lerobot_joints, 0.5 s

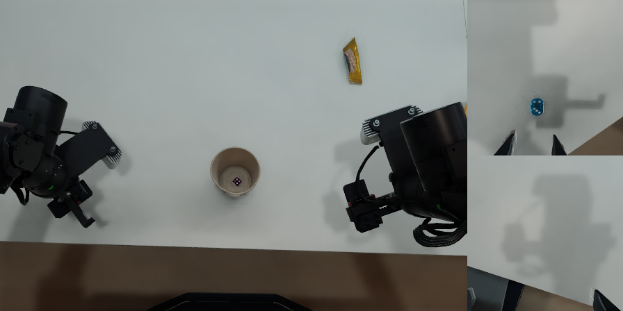R joints 21 77 74 -72 1 2, 258 -211 164, 21 7 -97, 33 -94 1, 86. L joints -9 89 64 -63 -1 41, 269 263 61, -1 0 -100, -77 -64 1, 27. Camera 144 2 789, 24 0 -97, 1 -100 0
{"right_j1.pos": 21.5, "right_j2.pos": 76.9, "right_j3.pos": 73.9, "right_j4.pos": -72.0, "right_j5.pos": 1.4, "right_j6.pos": 1.5, "right_grip.pos": 98, "left_j1.pos": -9.4, "left_j2.pos": 89.5, "left_j3.pos": 64.0, "left_j4.pos": -62.5, "left_j5.pos": -0.8, "left_j6.pos": 41.4, "left_grip.pos": 31}

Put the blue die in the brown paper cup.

{"right_j1.pos": 21.5, "right_j2.pos": 76.9, "right_j3.pos": 73.9, "right_j4.pos": -72.0, "right_j5.pos": 1.4, "right_j6.pos": 1.5, "right_grip.pos": 100, "left_j1.pos": -8.6, "left_j2.pos": 90.0, "left_j3.pos": 62.5, "left_j4.pos": -60.4, "left_j5.pos": -0.7, "left_j6.pos": 42.5, "left_grip.pos": 31}
